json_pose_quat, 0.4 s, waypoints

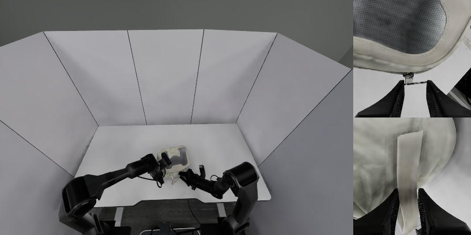R 242 -86 81, 51 77 -39, -37 -21 -90, 23. L 235 52 125, 19 -4 -98, -82 -56 -14, 28. Camera -89 -34 904, 70 -3 -71, -3 -100 1
{"right": {"position": [0.242, -0.086, 0.081], "rotation": [0.542, -0.771, 0.318, -0.108], "gripper": 0.023}, "left": {"position": [0.235, 0.052, 0.125], "rotation": [0.028, -0.877, 0.470, -0.095], "gripper": 0.028}}

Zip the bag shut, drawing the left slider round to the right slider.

{"right": {"position": [0.241, -0.084, 0.082], "rotation": [0.541, -0.772, 0.319, -0.099], "gripper": 0.012}, "left": {"position": [0.237, 0.047, 0.122], "rotation": [0.024, -0.895, 0.435, -0.102], "gripper": 0.017}}
